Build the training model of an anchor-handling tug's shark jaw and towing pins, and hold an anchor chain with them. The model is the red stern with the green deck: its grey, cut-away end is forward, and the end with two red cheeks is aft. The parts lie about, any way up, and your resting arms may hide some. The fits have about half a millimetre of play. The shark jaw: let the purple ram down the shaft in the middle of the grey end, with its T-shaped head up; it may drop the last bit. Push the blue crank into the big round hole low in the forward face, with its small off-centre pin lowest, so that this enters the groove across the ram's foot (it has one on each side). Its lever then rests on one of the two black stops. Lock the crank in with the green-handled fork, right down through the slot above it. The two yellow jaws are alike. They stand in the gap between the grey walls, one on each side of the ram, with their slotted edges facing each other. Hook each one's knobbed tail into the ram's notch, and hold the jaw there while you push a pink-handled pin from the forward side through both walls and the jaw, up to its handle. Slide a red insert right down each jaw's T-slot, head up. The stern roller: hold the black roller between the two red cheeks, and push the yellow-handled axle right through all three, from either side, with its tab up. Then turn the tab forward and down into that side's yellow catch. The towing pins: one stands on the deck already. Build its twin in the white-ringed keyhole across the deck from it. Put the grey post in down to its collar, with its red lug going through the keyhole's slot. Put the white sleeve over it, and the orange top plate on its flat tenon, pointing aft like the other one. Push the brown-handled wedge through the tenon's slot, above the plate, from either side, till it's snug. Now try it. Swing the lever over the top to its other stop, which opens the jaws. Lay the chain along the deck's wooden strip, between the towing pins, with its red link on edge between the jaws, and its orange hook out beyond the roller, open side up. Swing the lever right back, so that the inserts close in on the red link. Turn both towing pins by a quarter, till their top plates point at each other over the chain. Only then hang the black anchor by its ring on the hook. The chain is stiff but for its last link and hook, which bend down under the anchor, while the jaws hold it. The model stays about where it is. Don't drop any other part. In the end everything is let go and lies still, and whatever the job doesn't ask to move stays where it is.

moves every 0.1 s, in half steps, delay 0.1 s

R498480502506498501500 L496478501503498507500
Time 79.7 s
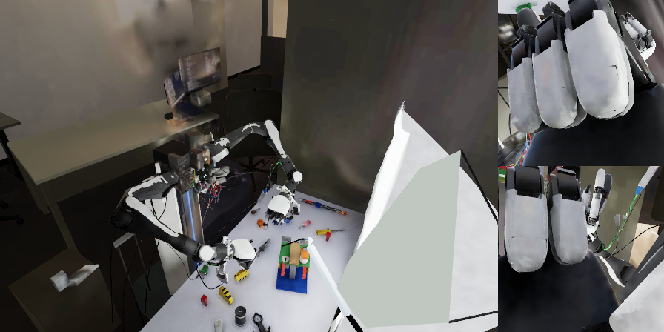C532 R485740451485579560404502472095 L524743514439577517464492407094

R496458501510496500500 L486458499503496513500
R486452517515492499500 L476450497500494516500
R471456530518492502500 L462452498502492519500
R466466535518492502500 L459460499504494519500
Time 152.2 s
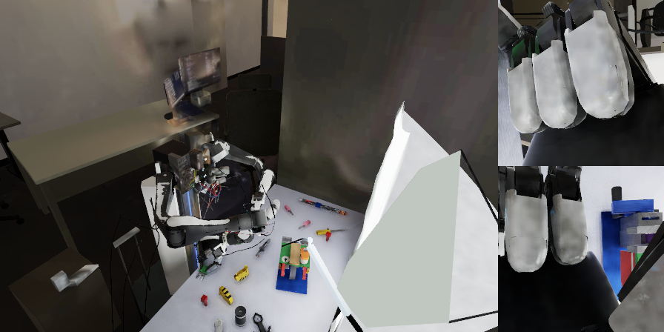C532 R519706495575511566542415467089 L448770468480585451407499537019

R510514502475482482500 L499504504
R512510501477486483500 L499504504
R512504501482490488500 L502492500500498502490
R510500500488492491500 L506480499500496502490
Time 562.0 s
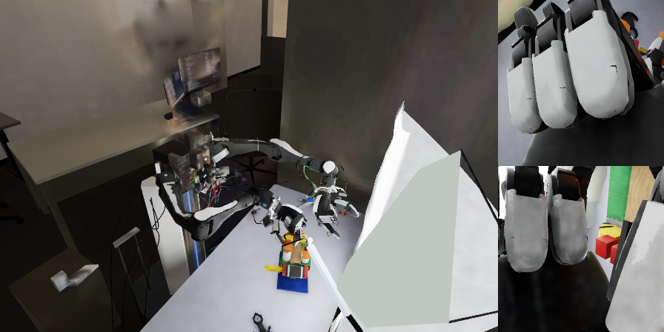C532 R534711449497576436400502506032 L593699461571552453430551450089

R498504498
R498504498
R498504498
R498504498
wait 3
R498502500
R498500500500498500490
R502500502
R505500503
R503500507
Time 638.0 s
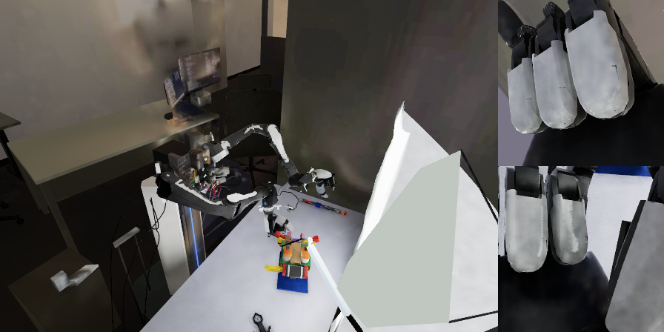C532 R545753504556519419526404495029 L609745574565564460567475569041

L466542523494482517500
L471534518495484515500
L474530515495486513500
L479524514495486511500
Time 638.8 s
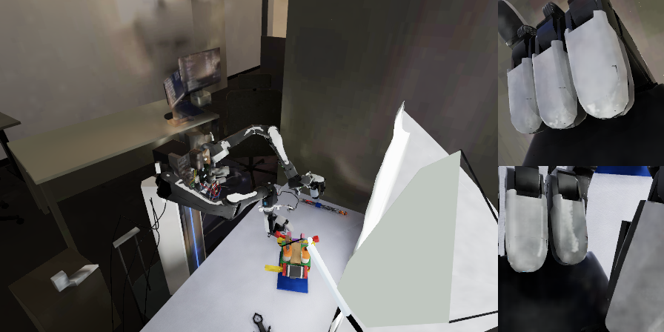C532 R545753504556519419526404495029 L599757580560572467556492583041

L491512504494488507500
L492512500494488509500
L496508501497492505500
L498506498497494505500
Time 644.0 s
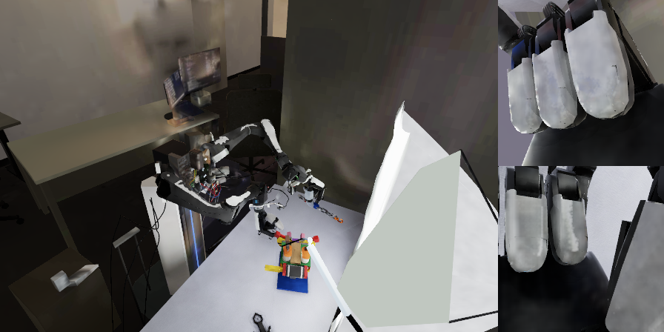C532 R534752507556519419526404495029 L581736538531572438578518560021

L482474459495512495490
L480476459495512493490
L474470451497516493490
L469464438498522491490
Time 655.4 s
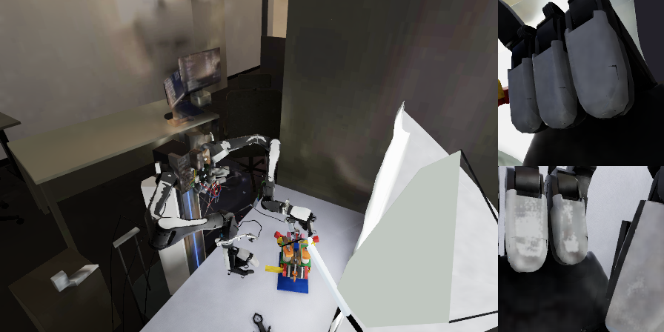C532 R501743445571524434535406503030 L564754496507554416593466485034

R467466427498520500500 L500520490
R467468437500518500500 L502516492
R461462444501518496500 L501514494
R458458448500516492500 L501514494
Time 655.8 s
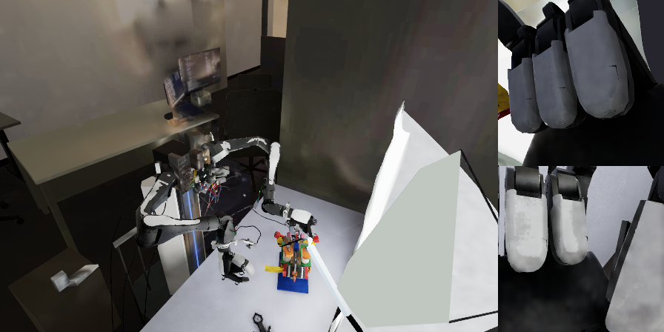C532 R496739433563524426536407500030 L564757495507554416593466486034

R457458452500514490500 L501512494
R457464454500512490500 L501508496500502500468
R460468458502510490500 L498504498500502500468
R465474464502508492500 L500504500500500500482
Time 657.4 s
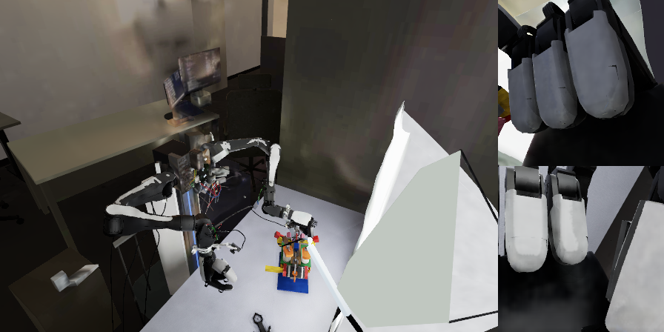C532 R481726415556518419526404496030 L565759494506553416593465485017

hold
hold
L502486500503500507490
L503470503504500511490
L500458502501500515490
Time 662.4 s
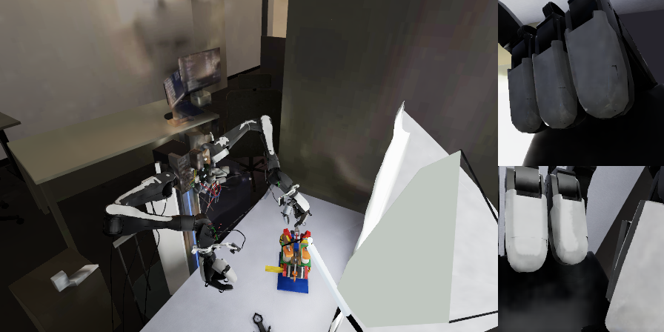C532 R481726415556518419526403496030 L550744511471557423594532489028

L512464447493502494500
L505484448495500495500
L501500451495498497500
L495508468
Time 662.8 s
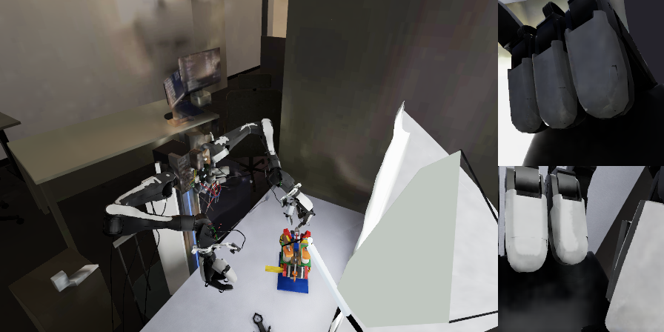C532 R481726415556518419526403496030 L552738501474555421596527487028

L490514481
L490518490
L493522496
L497516497502502498500
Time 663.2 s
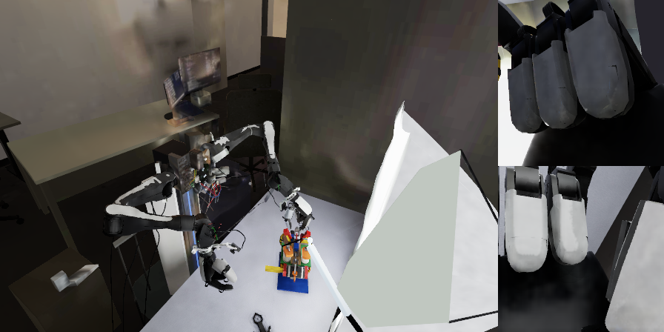C532 R481726415556518419526403496030 L551741498474554420596526487028

L493512494
L493512494
L495512495
L495512495
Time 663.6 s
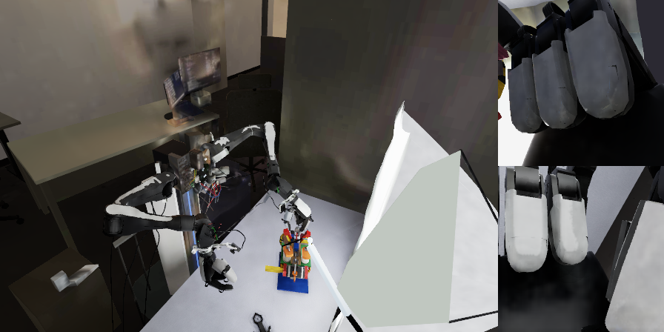C532 R481726415556518419526403496030 L550743497474555421596526486028

L495512495
L495510497
L498504500
hold
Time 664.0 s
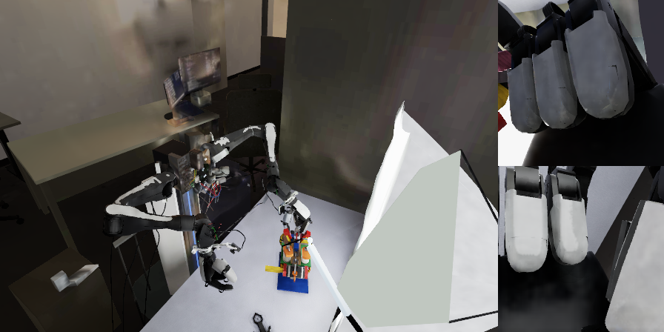C532 R481726415556518419526403496030 L549745497473555421596526486028

hold
hold
L500500498500500500471
L500500498500500500471
L500500500500498500482
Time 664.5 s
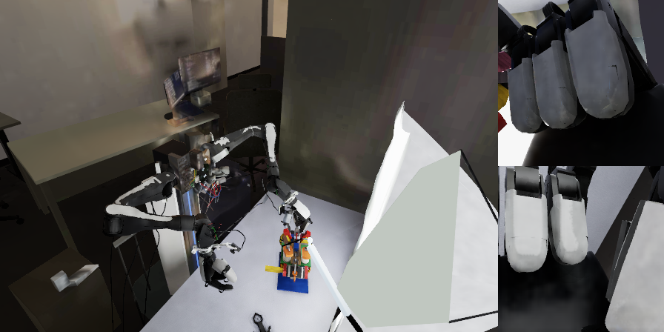C532 R481726415556518419526403496030 L549745497473555421596526486018

L500500500500500500487
L500500500500500500487
L500500500500500500487
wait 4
L488504499
L475506501
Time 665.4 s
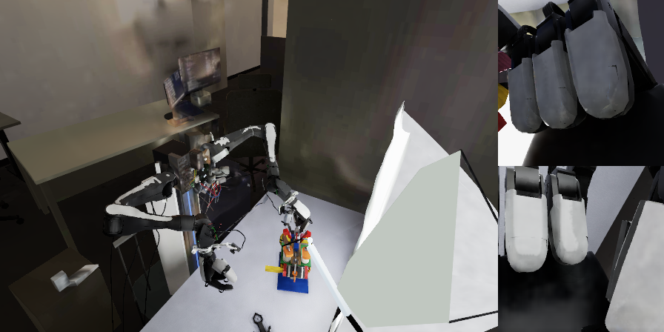C532 R481726415556518419526403496030 L549745497474555421596526487017

L472510504
L469514503
L471518504
L471522504
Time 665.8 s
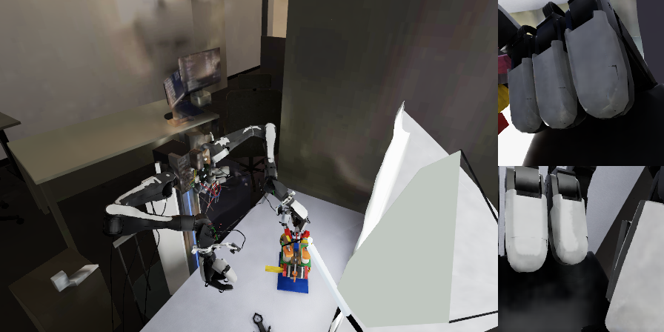C532 R481726415556518419526403496030 L547746497476555420596524488017

L466528505503504505490
L462534506505504507490
L461542508506504510490
L459550507506504510490
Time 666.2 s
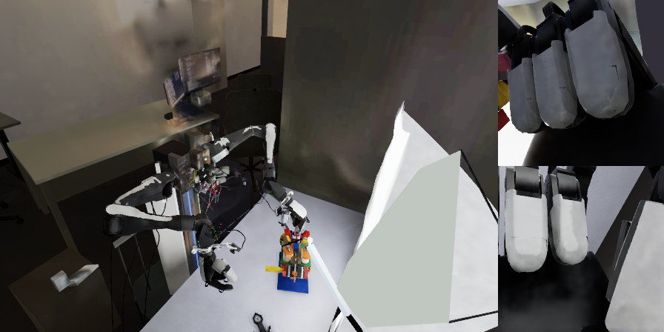C532 R481726415556518419526403496030 L547746497479554418597520488017

L457558509508504512490
L449564507509506514490
L449564507511506517490
L449570507512508519490
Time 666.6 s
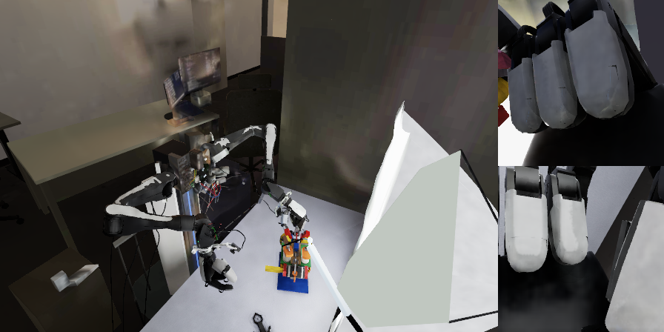C532 R481726415556518419526403496030 L547746497482552417598516489017

L447574507512508519490
L447574507512508519490
L449578507514508519490
L447582507514508521490
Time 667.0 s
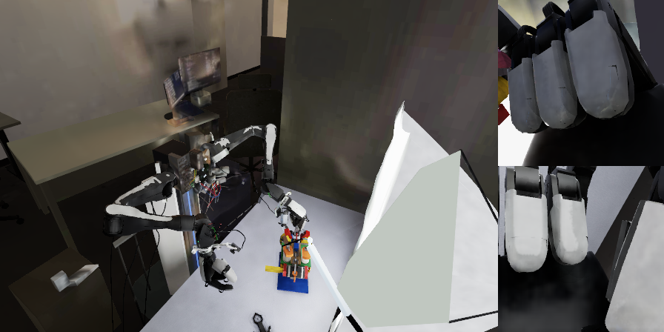C532 R481726415556518419526403496030 L547746497483552416598515489016

L447586507514508521490
L449590507514508521490
L447594507514508521490
L447598507514508521490
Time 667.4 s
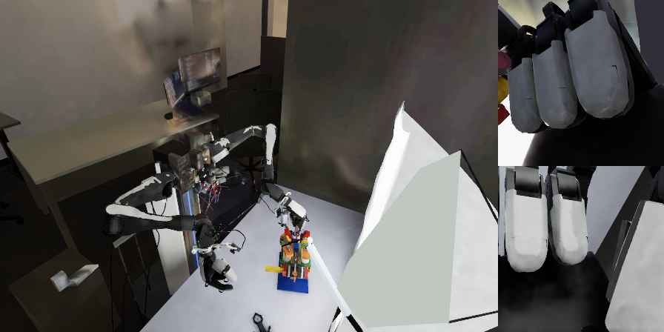C532 R481726415556518419526403496030 L547746497483552416598514489016

L447596507516508522490
L447596507516508522490
L447596507516508522490
L447596507516508522490
L447596507516508522490
L447596507516508522490
L447596507516508522490
L447596507516508522490
L447596507516508522490
L447596507516508522490
L447596507516508522490
L447596507516508522490
L447596507516508522490
L500500500500500500490
hold
L493500503
L493500503
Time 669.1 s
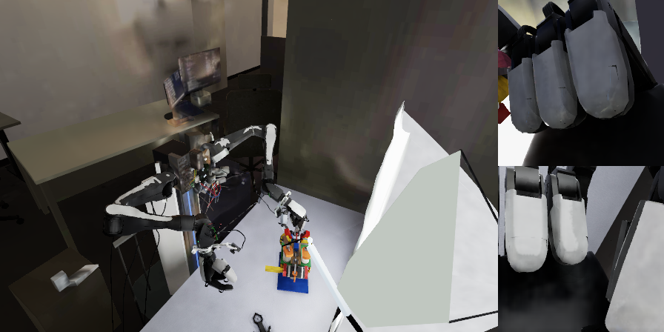C532 R481726415556518419526403496030 L547746497483551416598514488016

L495500503
hold
hold
hold
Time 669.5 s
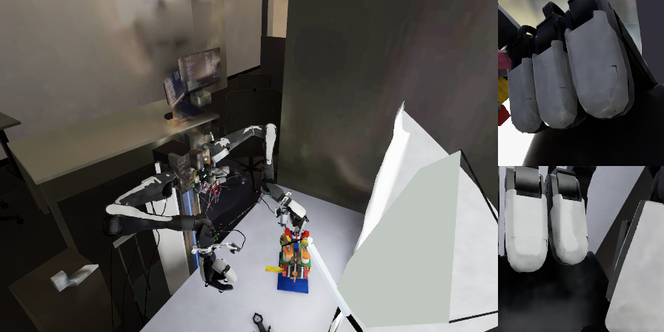C532 R481726415556518419526403496030 L547746497482552416598515488016

hold
hold
hold
hold
R507502516500492500540
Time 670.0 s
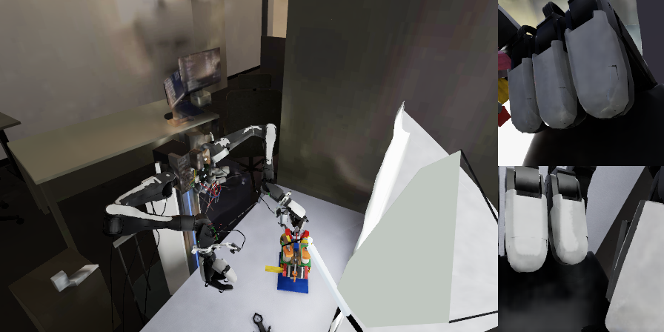C532 R481726415556518419526403496030 L546746497481552417598516488016

R513506534500484502540
R522512548499474504540
R532516558499466504540
R539520556499464504530
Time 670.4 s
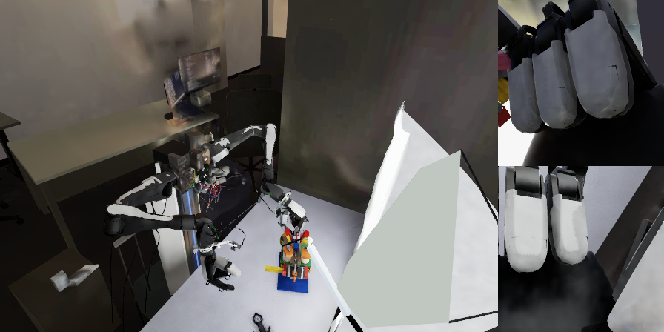C532 R484727420564519426527404499067 L546746497481552417598516488016

R544524553499462504520
R546528553499460504512
R548528553499460504508
R545530555499462504506
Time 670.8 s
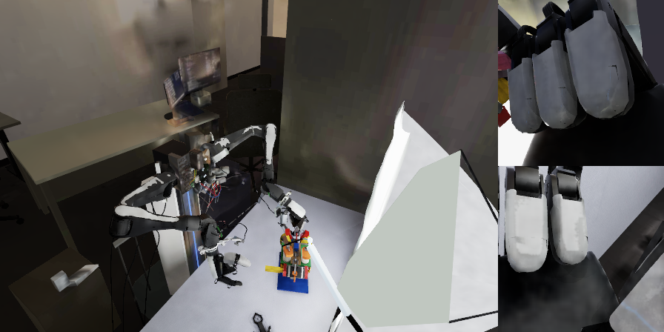C532 R492731431582520446529405508087 L546746497481552417598516488016

R547530557497462503505
R544530561495462503500
R541530564496462501500
R525520544498476502500
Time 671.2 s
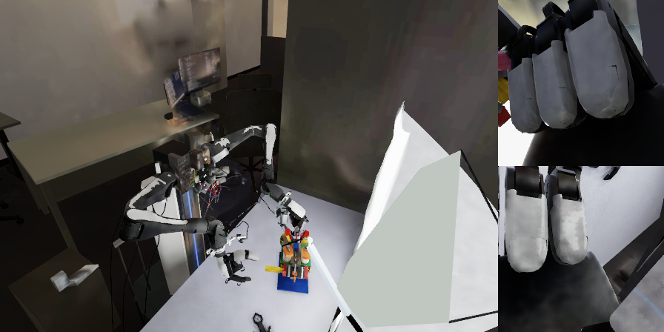C532 R500736441592521468528406518088 L546746497481552417598516488016

R520516547498476502500
R524518560494468501500
R518514547496476499500
R518510557498476500500
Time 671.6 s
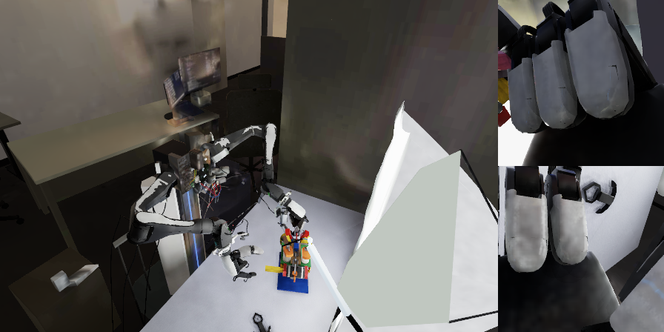C532 R504739449596521483525406525088 L546746497481552417598516488016

R518508565496470501500
R517504555496476499500
R515502561498476500500
R515500571496470499500
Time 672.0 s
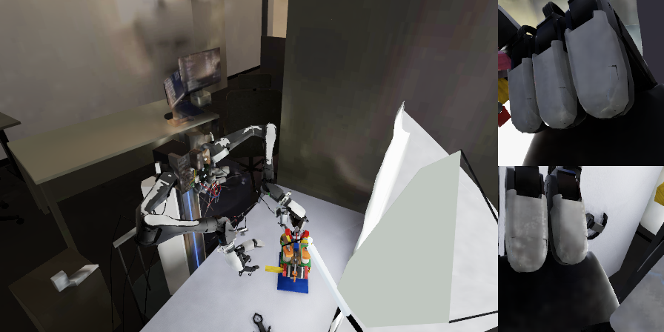C532 R507741461598521501520407532088 L546746497481552417598516488016

R513498562498474500500
R512496566498474500500
R513494570498470500500
R513494562500474500500
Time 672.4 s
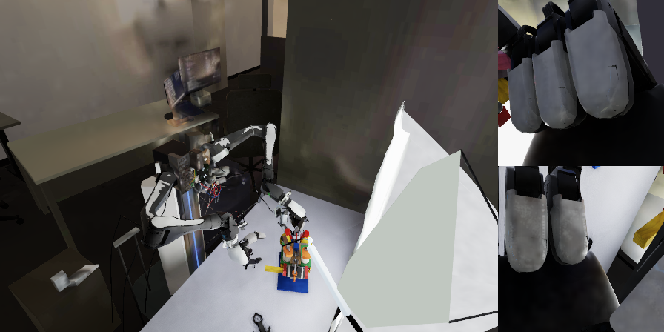C532 R509741472596521519513408537088 L546746497481552417598516488016

R514492565502476500500
R515492571500472500500
R513492560500476500500
R515492563502474500500
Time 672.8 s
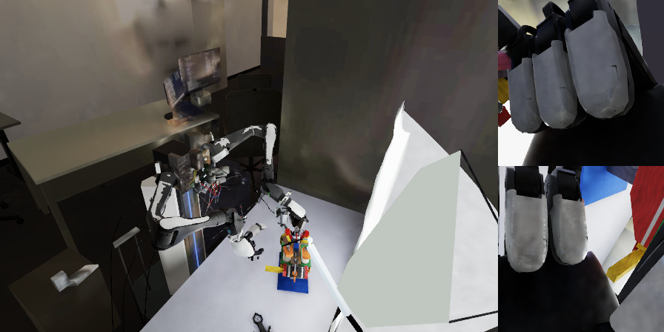C532 R511739484591522536506408539088 L546746497481552417598516488016

R516494565502472500500
R516494557500476500500
R516494551500478500500
R515496544502482500500
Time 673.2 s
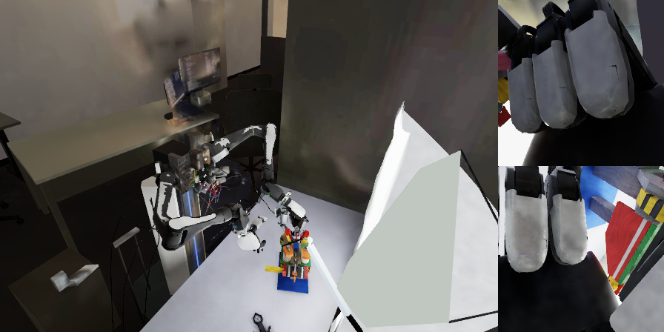C532 R513739495583522552500408540088 L546746497481552417598516488016

R515496536502486500500
R512498531500486500500
R510498527500488500500
R506498518
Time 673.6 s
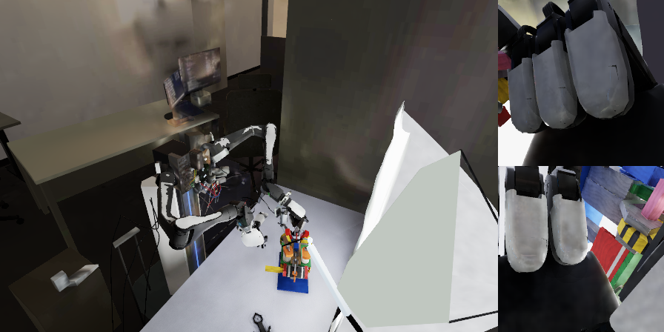C532 R515738500577523559497408540088 L546746497481552417598516488016

R505498513502496498500
R505500515500494500500
R507500516500492500500
R506500518500492500500
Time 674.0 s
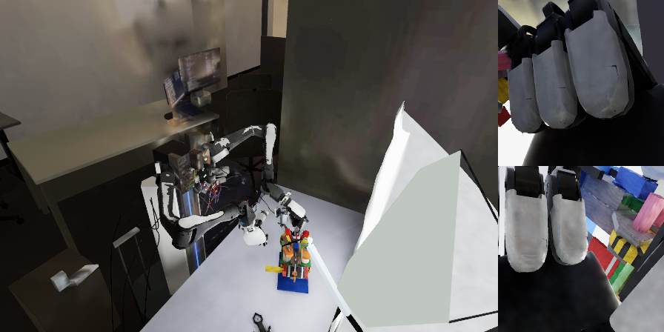C532 R516738504574522563495408539088 L546746497481552417598516488016

R507500516500494500500
R504500511
R503498505
hold
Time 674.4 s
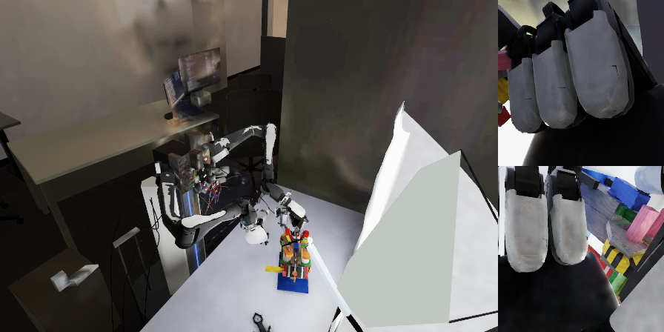C532 R517739506572523566493408539088 L546746497481552417598516488016

hold
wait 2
L494502499
L490502498
L486504497
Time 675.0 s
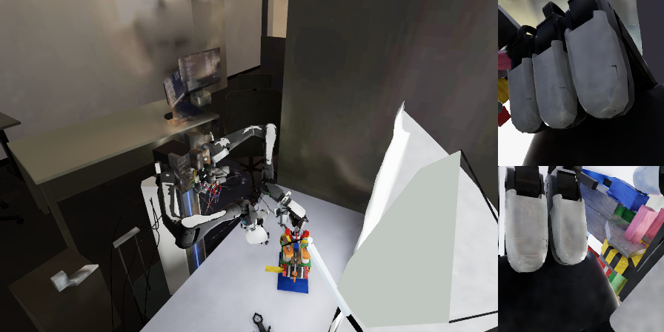C532 R517738506572523566493408539088 L546746497482552417598515488016

L484506499
L484508499
L484508500
L484508499
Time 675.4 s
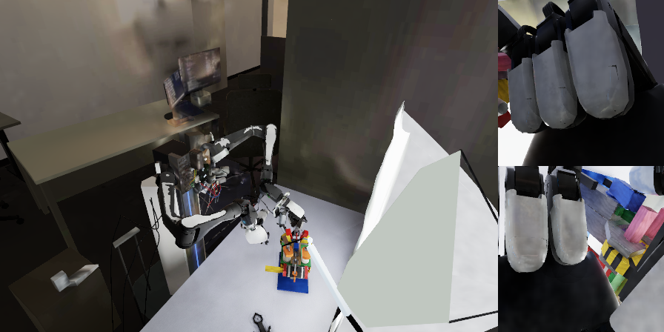C532 R517738506572523566493408539088 L545747497482552416598515489016

L484508500
L482508500
L484510500
L484508499
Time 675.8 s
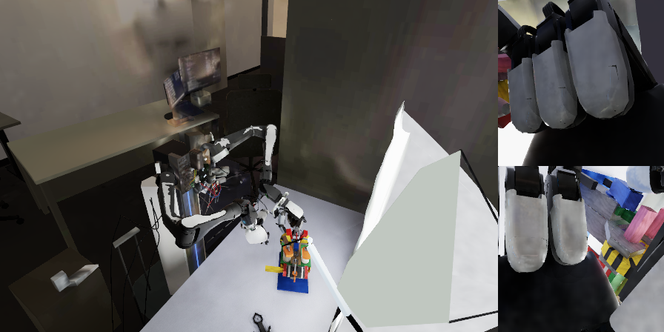C532 R517738506572523566493408539088 L544747497483552416598514489016

L486506499
L488504499
L490504500
L488506499
L490504500
L490504500
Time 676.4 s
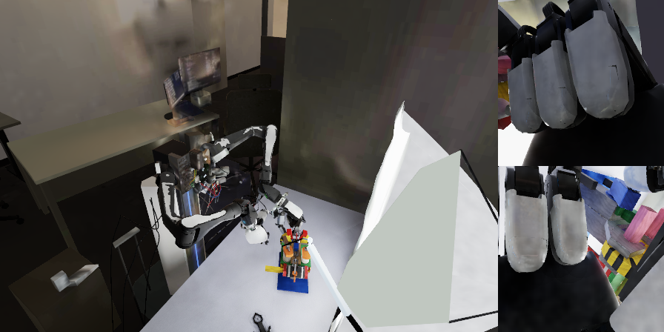C532 R517738506572523566493408539088 L544748497483552416598514489016

L492502498
L494502499
L494502499
L497500497
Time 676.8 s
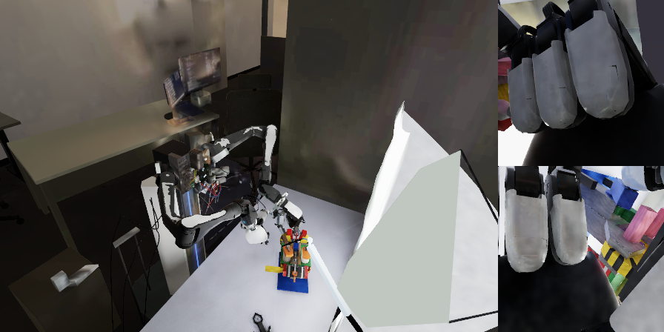C532 R517738506572523566493408539089 L543748497482552416598515489016

hold
L492506500
L489512502
L491516504
L493518505
L495520503
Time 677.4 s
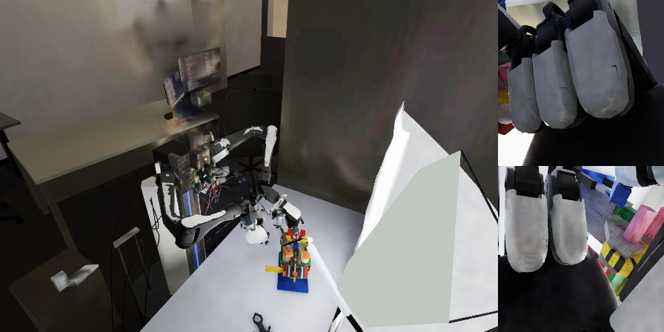C532 R517738506572523566493408539089 L541750498482551416598515488016

L495522505
L497524503
L499524504
L501524504
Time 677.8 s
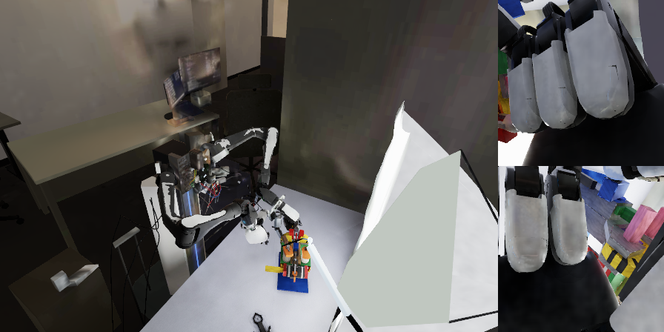C532 R517738506572523566493408539089 L540753498481551416598515488016

L503522505
L505516503
L507512504
L507512504
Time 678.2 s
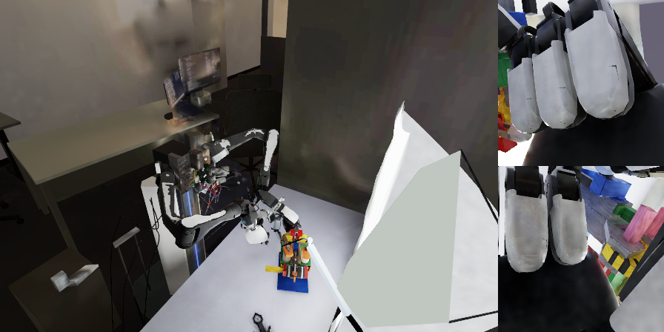C532 R517738506572523566493408539089 L539756498481551416598515487016

L509514504
L509516504
L509514504
L509514504
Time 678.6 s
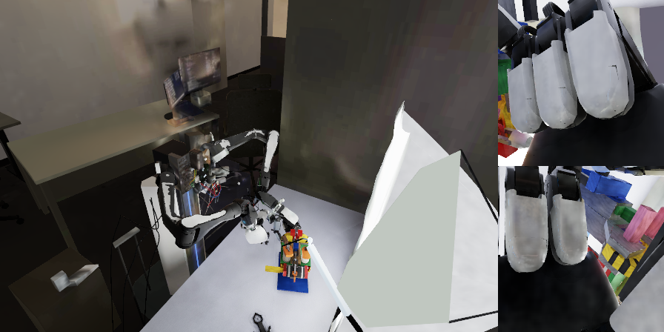C532 R517738506572523566493408539089 L539758498481551416598516487016

L509512504
L509508504
L507504504
L507504504
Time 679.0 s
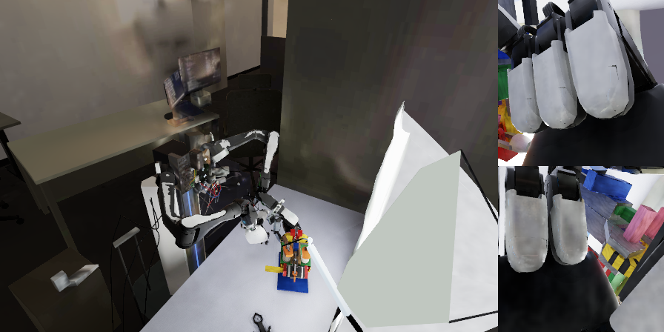C532 R517738506572523566493408539089 L539759498481551416598516487016

L509504504
L507504504
L507502504
L507502504
L505502503
L503502503
hold
L502502502500500500522
R500500502 L502502502500500500522
L503492503500498500515
L505474497498500500511
L506462499496500499508
